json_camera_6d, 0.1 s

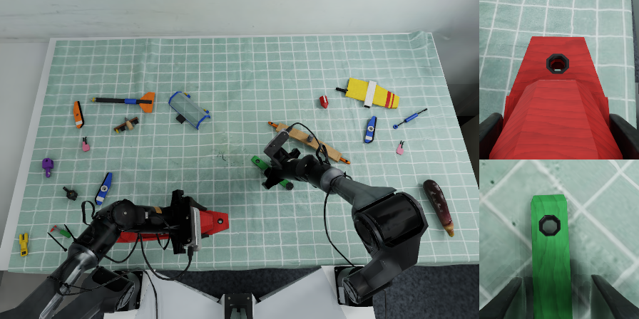R 90 25 966, -38 0 93, 66 -70 27, 37. L -92 156 784, 66 21 73, 10 93 -35, 58. Camera 928, 0 -36 -93
{"right": {"position": [0.090, 0.025, 0.966], "rotation": [-0.648, -0.714, -0.264, 0.663, -0.700, 0.267], "gripper": 0.037}, "left": {"position": [-0.092, 0.156, 0.784], "rotation": [0.749, -0.299, -0.591, 0.096, 0.932, -0.350], "gripper": 0.058}}

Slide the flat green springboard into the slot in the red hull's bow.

{"right": {"position": [0.088, 0.025, 0.965], "rotation": [-0.653, -0.708, -0.269, 0.655, -0.707, 0.269], "gripper": 0.038}, "left": {"position": [-0.092, 0.156, 0.784], "rotation": [0.749, -0.299, -0.591, 0.097, 0.932, -0.349], "gripper": 0.045}}
